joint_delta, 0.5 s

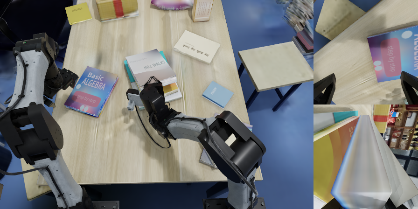R joints 42 112 59 31 36 -83, 445 20 122, 95 7 -30, 29 12 95, 29. L joints 13 118 112 -82 -6 -45, 387 353 138, 0 10 -100, 84 -53 -5, 98. Camera -35 9 842, 47 0 -88, -2 -100 -1

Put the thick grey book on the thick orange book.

R491489520513500492471 L500500493501500500501
